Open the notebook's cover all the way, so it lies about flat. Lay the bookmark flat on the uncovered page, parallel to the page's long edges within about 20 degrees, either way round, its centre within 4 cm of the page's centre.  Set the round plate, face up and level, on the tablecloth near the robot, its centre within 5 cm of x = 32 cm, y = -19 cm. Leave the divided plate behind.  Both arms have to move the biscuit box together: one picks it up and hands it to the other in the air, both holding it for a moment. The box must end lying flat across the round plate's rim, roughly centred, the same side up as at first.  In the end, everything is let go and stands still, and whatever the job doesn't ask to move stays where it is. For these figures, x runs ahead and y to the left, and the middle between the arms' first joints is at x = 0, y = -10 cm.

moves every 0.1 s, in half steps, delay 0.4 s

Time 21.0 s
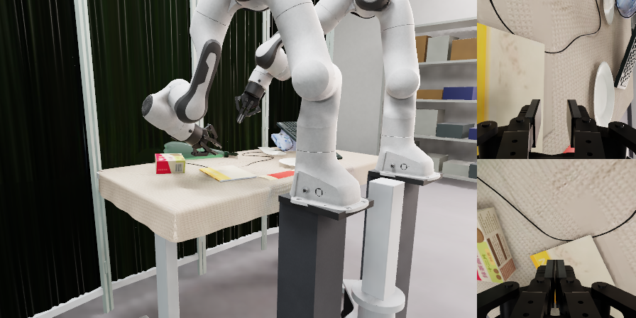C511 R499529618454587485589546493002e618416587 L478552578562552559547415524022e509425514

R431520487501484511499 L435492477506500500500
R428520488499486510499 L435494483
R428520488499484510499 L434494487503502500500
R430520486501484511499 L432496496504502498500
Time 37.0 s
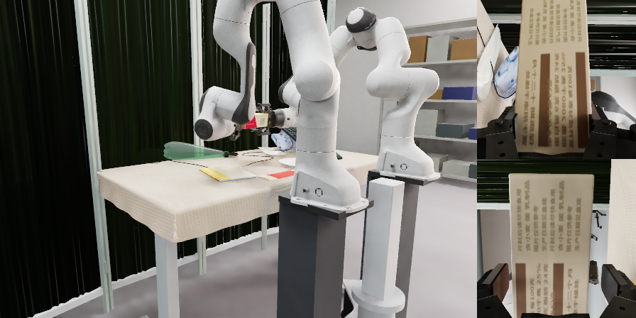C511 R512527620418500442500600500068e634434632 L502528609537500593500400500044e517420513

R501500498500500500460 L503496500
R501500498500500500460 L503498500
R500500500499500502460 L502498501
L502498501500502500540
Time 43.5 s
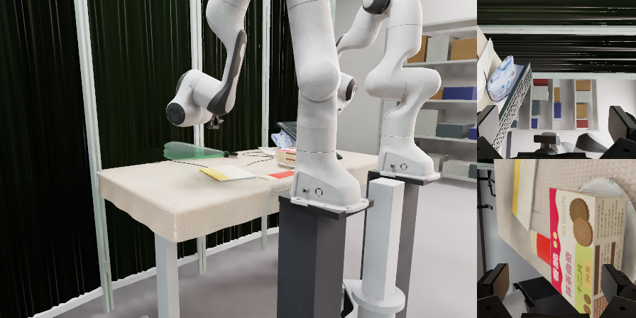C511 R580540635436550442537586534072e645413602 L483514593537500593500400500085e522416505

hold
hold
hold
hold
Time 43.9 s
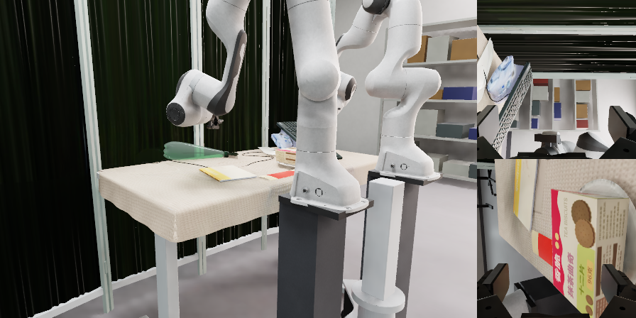C511 R580540635436550441537586534072e644413602 L483514593537500593500400500085e522416505

hold
R473506506508502491460 L495514493492504506460
R446510513517502480460 L493528486484510510460
R423512515524502473460 L489534482479514511460
R424508511522502474460 L490532481482514511460
R436514515521504476460 L492536482482512511460
R439514518520504477460 L493534483481512510460
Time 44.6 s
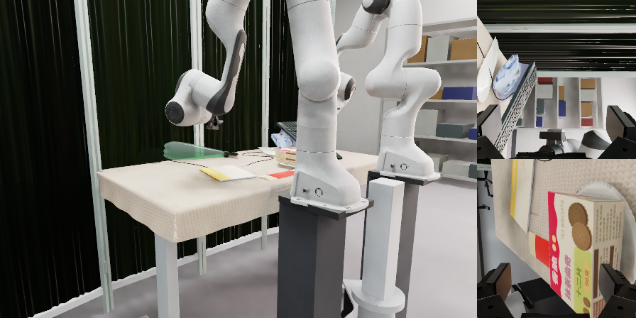C511 R578541637438554444540584536064e644413602 L483516592539504592502400503077e522416505

R431514514521502476469 L492532485481512510460
R430514510521502476479 L490532484482512511466
R435518504522502474488 L492534482482512511476
R435518499520502475500 L492536482481512510485
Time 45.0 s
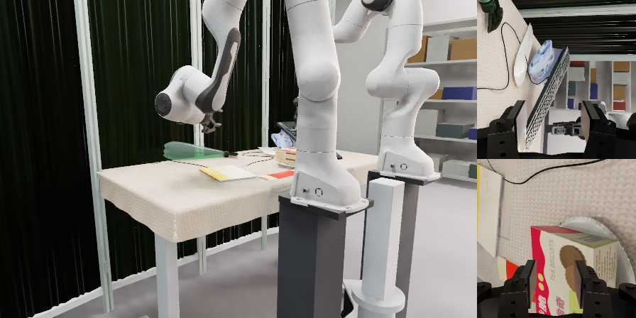C511 R563543639449573455555568548026e638412596 L481523588546520586512402516039e521417505

R438518488518508476500 L490532484481512510495
R439518481516514479500 L490534484481512510500
R449520474509524484499 L492534482481512510500
R452520466502534489499 L492534482481512510500
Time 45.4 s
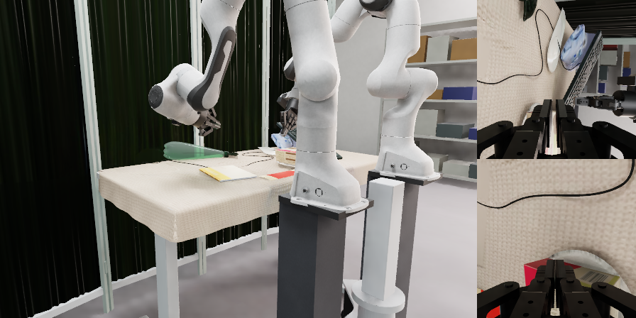C511 R549546641463587468566549557002e633413598 L479530584551535578522406527003e520417506

R459518464501538490499 L492532482482512511499
R465518458502536491499 L492534482482512511499
R467518450504536490499 L492534482481512510499
R471518451502538491499 L490534484481512510499
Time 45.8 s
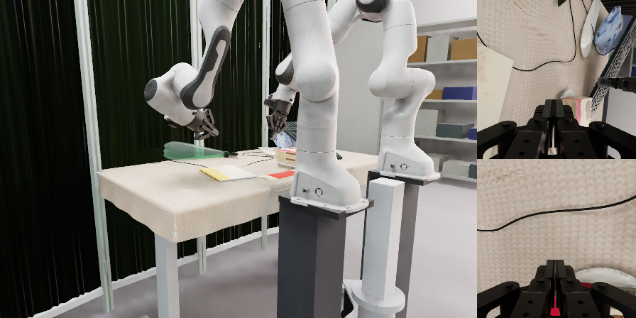C511 R537549636472594479579535550002e628415600 L478538581555549568532413537001e518418507

R474518451501538490499 L489532482479512511499
R474516451502536491499 L490532481479512511499
R474518451504536490499 L493530483481512510499
R474518448504538490499 L492530485482512511499
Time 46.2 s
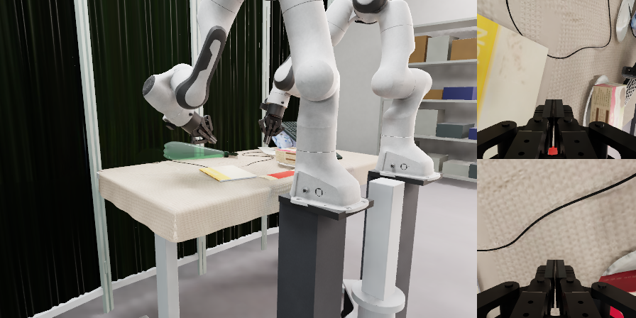C511 R530553626473595487592529527002e623417599 L476545577556562556542421545001e517419509

R474518448501538490499 L492528485482512511499
R471516451502538491499 L493524486479512511499
R471516451502536491499 L493522486479512511499
R473516449502536491499 L492524488481512513499
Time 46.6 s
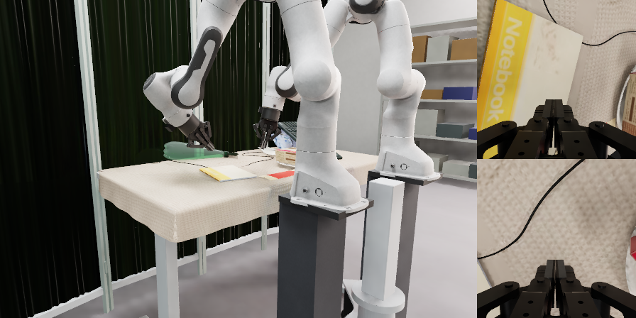C511 R525557615478597494597522501002e617418595 L474551573555573541553432550001e516420512

R474514451501538490499 L493522486482510511499
R476514455501538490499 L493520486481510510499
R475512459502536491499 L495516488479512511499
R478512462502536491499 L495516490479512511499
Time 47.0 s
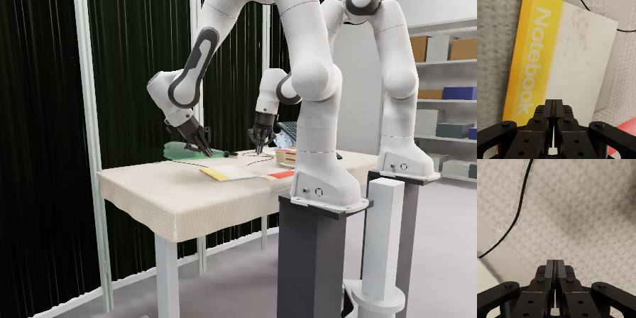C511 R520561604484599499595516475002e610420589 L473556571551582526563444553001e516421514

R481510467504536490499 L495516490481512513499
R482508469501536490499 L494516489482510511499
R488504484501522496499 L495508493489506506499
R491504486501522496499 L497506495488506508499
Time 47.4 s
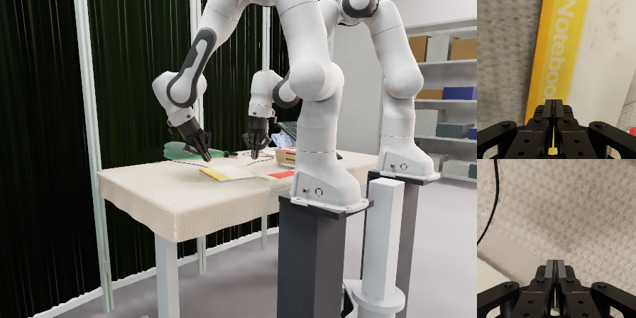C511 R516564595491600503586509450002e605423584 L471560568546588510572456554001e516422517

R492504485501528493499 L495506493485508508499
R489504479501520493499 L498508496488506508499
R487502481500520494499 L500508497489506506499
R494502492501524496499 L495506490488506508499
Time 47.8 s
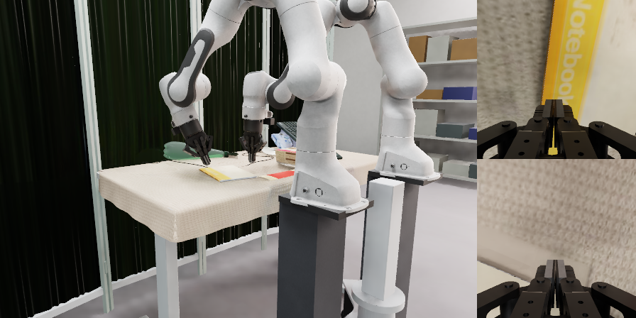C511 R513565589497600505573505432002e601425580 L471563567540592498578467552001e517422520

R494502489500524494499 L497506492486506509499
R491500486500514497499 L500504500493504505499
R494502489501516496499 L497504495490504505499
R495502490501524496499 L494504492488506508499
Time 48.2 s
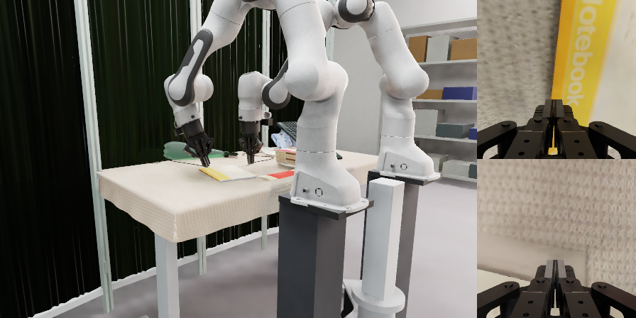C511 R512566587503600505561502421002e598427578 L470565566535593488583475550001e517423522

R493502486500524494499 L497504495486508507499
R494500489500512497499 L503502500493504502499
R496500499 L498500496
L495498496
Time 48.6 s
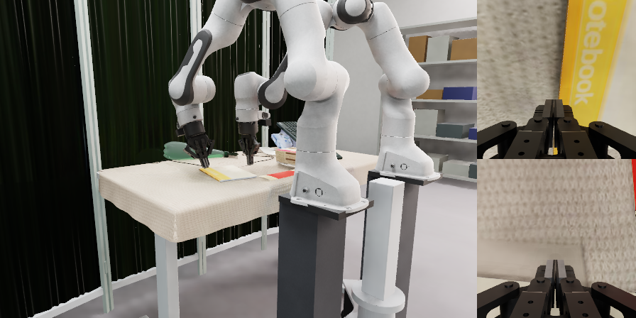C511 R512567585507600505549501413002e597428577 L469566565530593480586483548001e518424524

hold
hold
hold
hold
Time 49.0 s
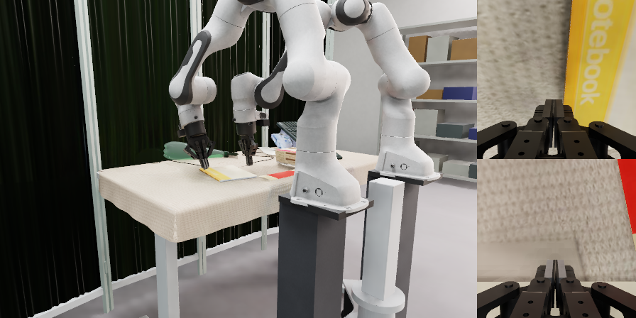C511 R511567584510599504543500410002e595429577 L469566564528593475588486546001e518424526

hold
hold
hold
R499510502 L501512498
R499520504 L501522498
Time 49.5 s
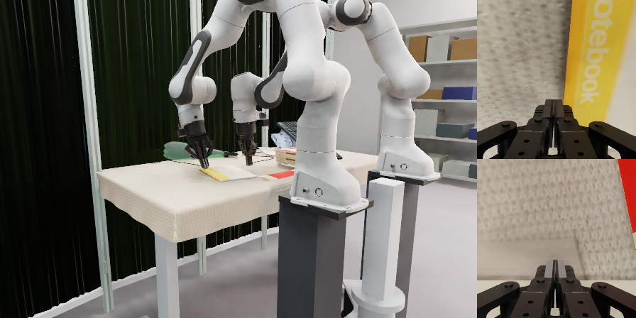C511 R511567583510599505543500410002e595430576 L469566564528593475587486546001e518424526

R498522506 L500524500
R497518503 L499522502
R499510502 L497514500
R500510500 L497514500
R500510500 L499514502
R500508500 L497512503
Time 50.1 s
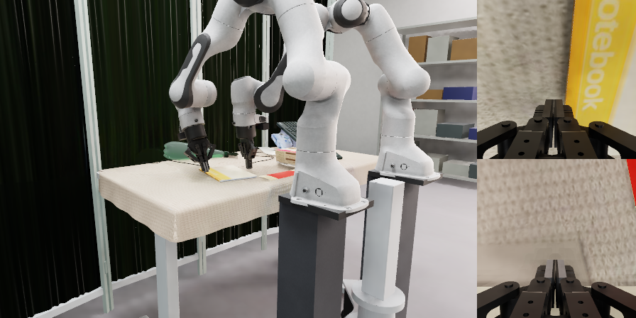C511 R510571584510599505542500409002e593431576 L470569564528593475587486547001e517426527

R500504500 L497508503
R500504500 L499508502
R500504500 L499508502
R500506500 L499508502
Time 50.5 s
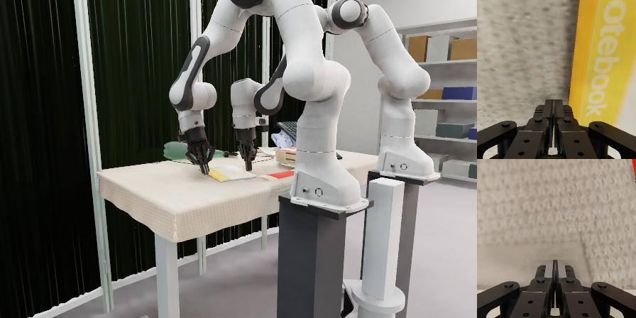C511 R510573584510599505542500409002e592432576 L470572564528593475587486547001e516426528

R500506500 L499508502
R500504500 L499508502
R500504500 L499508502
R500504500 L499506502
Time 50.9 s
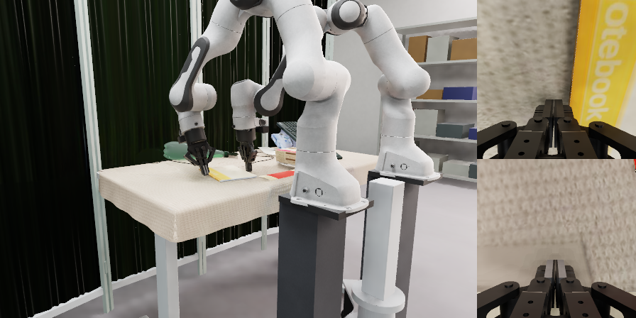C511 R510574584510599505542500409002e592433576 L469572564528593475587486547001e515427528

R500504500 L499506502
R500504500 L499506502
R500504500 L499506502
R500504500 L499506502
R500504500 L499506502
R500504500 L499506502
R496500499 L499500502
R494494498 L499492502
R487494494 L505494504
R484496491 L509496505
R485500490 L510500504
R487502491 L504500501
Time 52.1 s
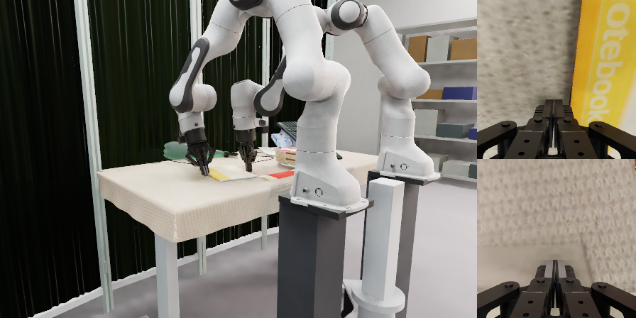C511 R510574584509599505542500409002e591433576 L469573564528593475587486547001e515427528

R488496492
R490492494 L507500501
R491482495499500504499 L509500502
R491474495498500506499 L509500502
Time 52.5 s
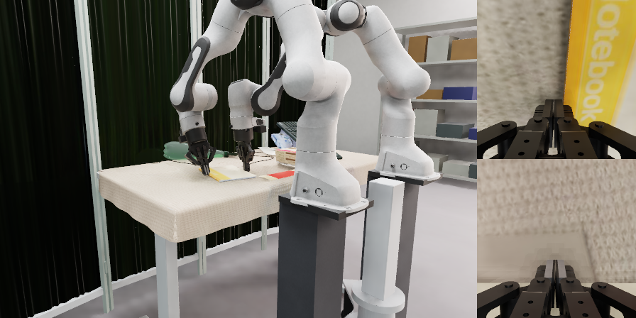C511 R508573583510599505543500410002e591434576 L470572565528593475587486547001e516427528

R490464494491500519499 L509500502
R488466492485500532499 L509500502
R487462491480500541499 L511500502
R485460490480500538499 L513500503
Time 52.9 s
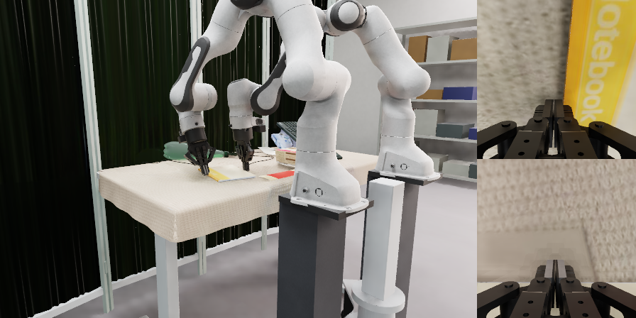C511 R508572583510599505543500410002e592433576 L469572565527593475587487547001e516427528

R481458486484498534499 L510500504
R478462486486498531499 L509500502
R479472484489500525499 L509500502
R482480487490500518499 L509500502
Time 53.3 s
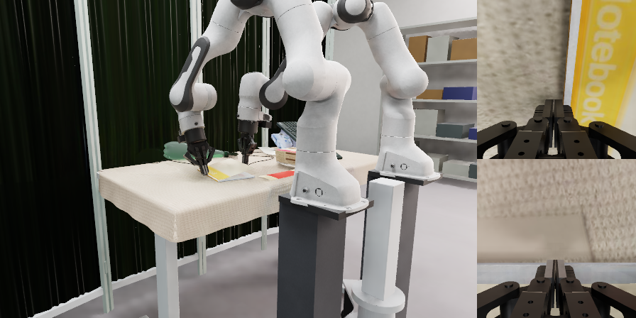C511 R506565583489599495542500409002e598427580 L469572564527593475587487547001e516427528

R491486492492500512499 L502500501
R491486495494500510499 L498500499
R492488493494498510499 L498498499
R491490492496498510499 L497498497
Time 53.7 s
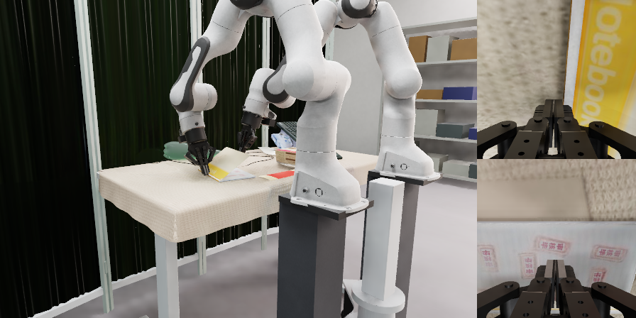C511 R502558581470594487542501409002e603424585 L470572565528593475587486546001e516427528

R491490495495500512499
R494492492496500507499
R498494496
hold
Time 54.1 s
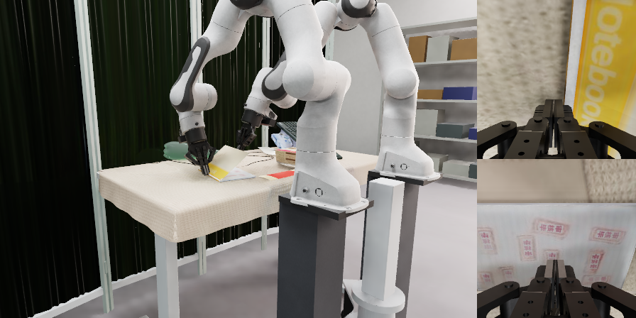C511 R500556580463591483542500409002e604424589 L470572564528593475587486547001e516427528

hold
hold
hold
hold
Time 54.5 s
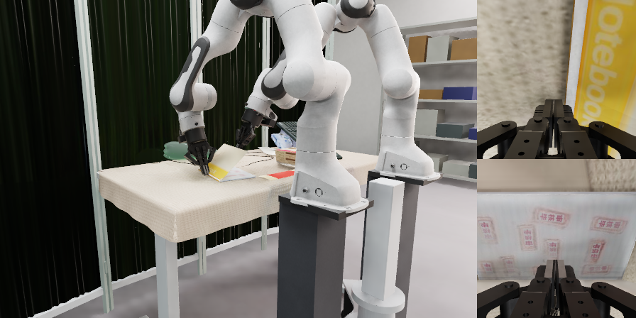C511 R499555579459589481542500409002e604425593 L470572564528593475587486547001e515427528

R481482491492500515499 L487482494506496490499
R461466481486500531499 L477462487511490478499
R451464481486500531499 L465440482514488472499
R455480482489500522499 L468436485511490475499
R463484475494500513499 L483448498509494481499
R457478476496500507499 L483448498509494481499
R458484481 L478442491510492480499
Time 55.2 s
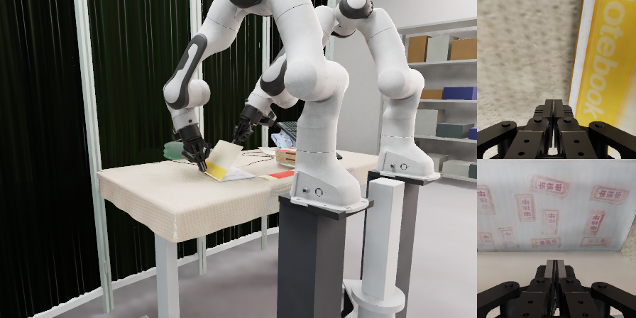C511 R493550577448582476542500409002e604427600 L466567562538591481583476549001e514426525

R455484482 L477448490509492481499
R452492476 L481458494510492480499
R448502478 L490468499512490474499
R438504477 L487480499511490475499
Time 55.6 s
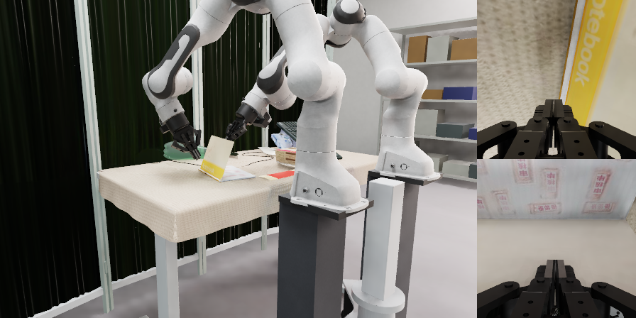C511 R486546572442577472543500410002e601433607 L462555560552585490576460552001e511426521

R442506475 L484492494509492481499
R491508508504502493499 L486508498505496491499
R529502536509502484499 L480514498
R553492552510500480499 L464524487
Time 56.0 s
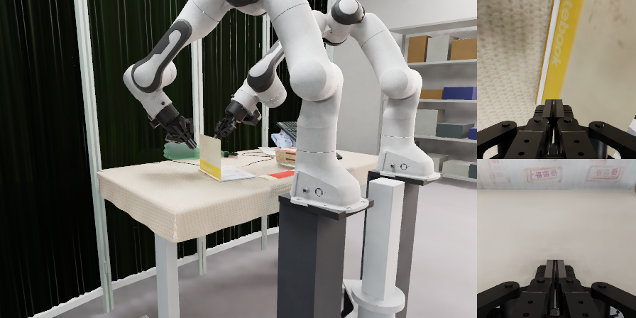C511 R475544567442577472543500410002e597433599 L459546559565576500565445553001e507428518

R552488543510500480499 L458536481
R548498539509500481499 L458550479
R550502544510502480499 L459554483
R548496545510500480499 L465556485
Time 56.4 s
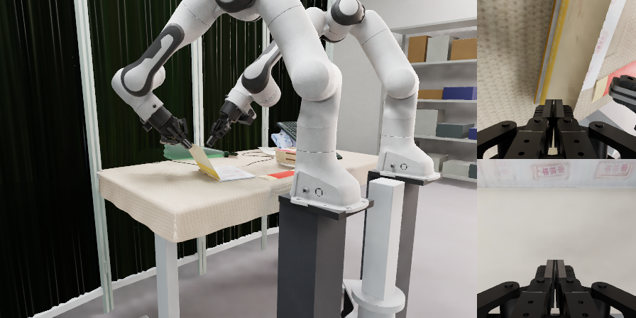C511 R475545570447581475543500410002e595432592 L455546557569572504560439552001e501433517

R547494544510500480499 L468560488
R547496541510500480499 L475562492
R547496541512500481499 L480560493
R544496538512502481499 L480548493
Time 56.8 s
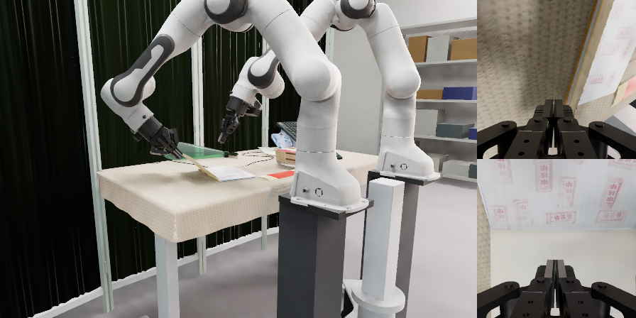C511 R485544579460589480543499410002e602425586 L447556553570572505559439552001e494441518

R541494536509502481499 L477540490
R536496532509500481499 L468520488
R530496529510500480499 L465508485
R526496525512500481499 L469482486497502503499
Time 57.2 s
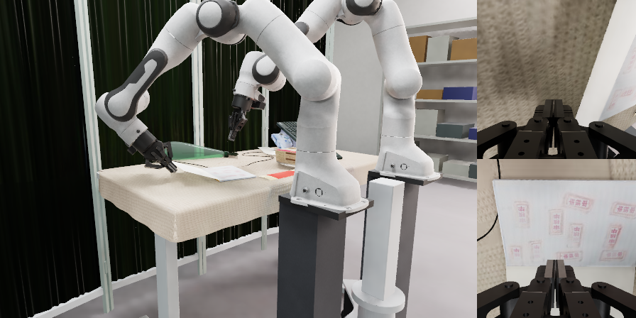C511 R494543587473595487543500410002e607421584 L442567551570572505559439552001e489449519

R520496520510500482499 L477472490495504506499
R512498513506502490499 L488476495496504505499
R508500509504502493499 L500480500495504506499
R505502507502500494499 L506486500496502507499
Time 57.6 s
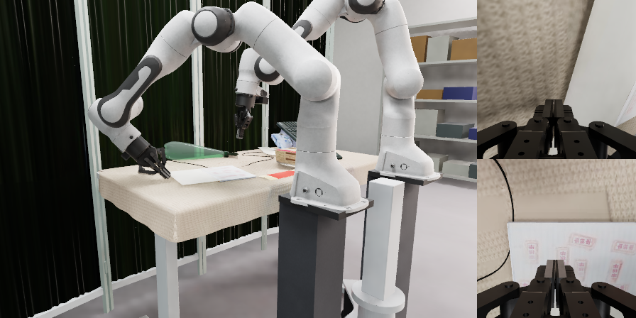C511 R502542594487599493543500410002e610419583 L436571548569572505560439553001e486454518

R505502507504500493499 L506482502495502509499
R502500507504500495499 L504482501496502507499
R503500503504500495499 L501492498496502507499
R503500505 L503494500498502506499
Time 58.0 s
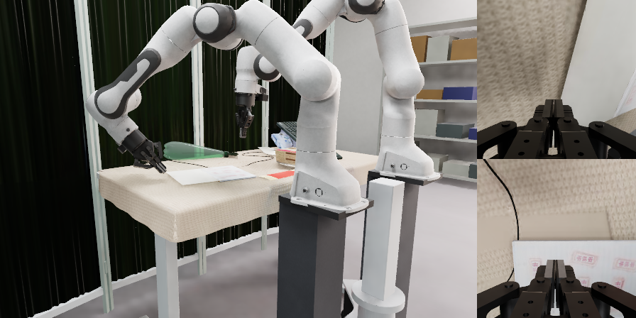C511 R505541596494600497543500410002e610419583 L434566547567575501563443552001e487452519

R503500505501500496499 L503490500496502507499
R503500505501500496499 L502488501495502506499
L503496500
R497502503
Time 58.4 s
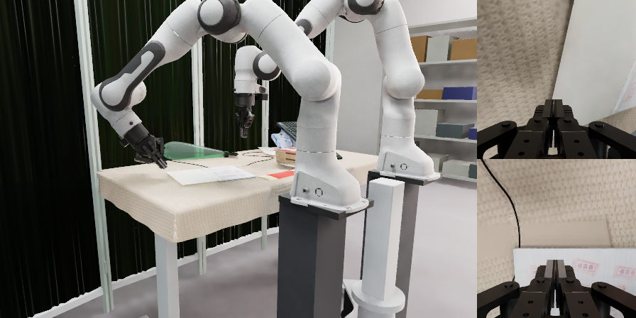C511 R506541597498600499543500410002e609420583 L435562548563578499567447552001e490447519

L500504497
hold
hold
hold
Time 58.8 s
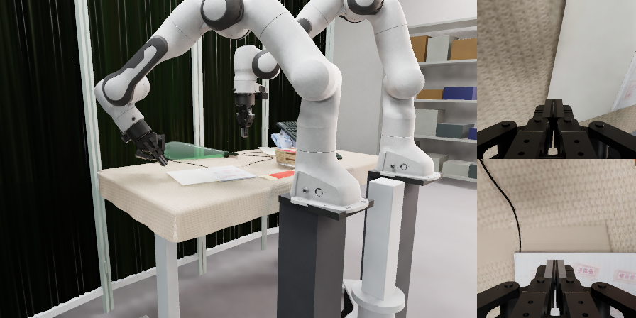C511 R506541598500600499543499410002e609420583 L435560548561579496569450553001e492444520

hold
hold
hold
hold
hold
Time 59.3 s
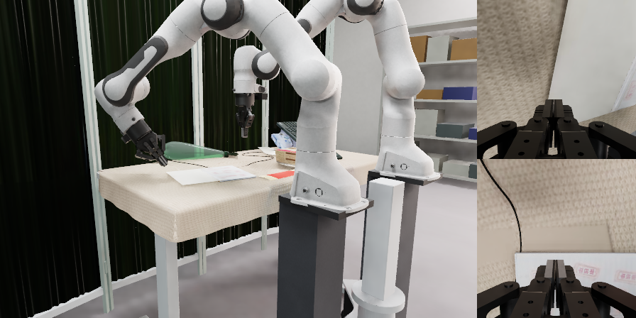C511 R506541598500600500543500410002e609420583 L435560548561579496569450553001e492444520

R518486516500494500499 L527502508503510503529
R538474533499488502499 L555504516506518502529
R553464546497486503499 L575502523505522504526
R554466545496486505499 L569500521505520504517
R549472538495486503499 L565502514506520505508
R548472537495486503499 L566504513506520505500
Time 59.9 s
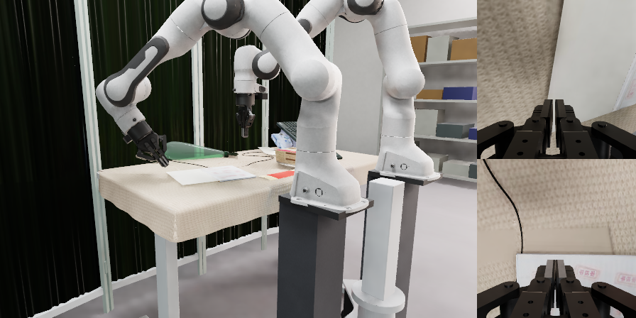C511 R508540600500600500545500411002e610419583 L438561549560580495571450549009e494442520

R548468539496486505499 L568504517505522507500
R549468538497486503499 L568500520505522504500
R551470536496486502499 L566502518505520504500
R549470538496486502499 L566502516505520504500
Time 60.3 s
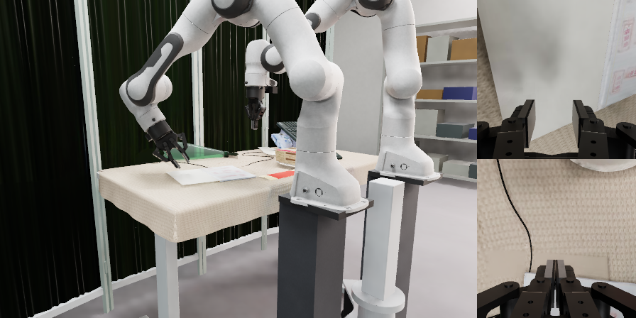C511 R518534609498600498554499416002e620414583 L452561553557582489579450535031e502434522

R548468542496486505499 L566502516506522505500
R551470539496486505499 L568502517506522505500
R551470536495486503499 L565502517506520505500
R548470537496486502499 L566502516505520504500
